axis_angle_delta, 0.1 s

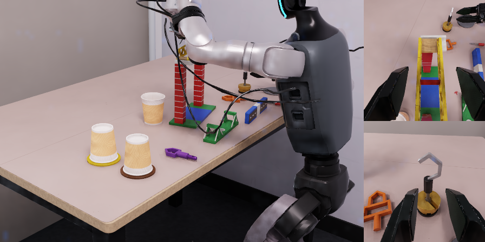R 311 -329 76, 97 13 -21, 13 -99 -1, 33. L 356 -24 241, 20 -76 -61, -97 -26 0, 58. Camera -489 1169 564, 55 -75 -37, -80 -60 1

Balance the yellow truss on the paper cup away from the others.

right position: 0.0 0.0 0.0; rotation: -0.94 -0.21 0.27 0.1; gripper: 3.4
left position: 0.3 -0.6 -1.5; gripper: 5.9
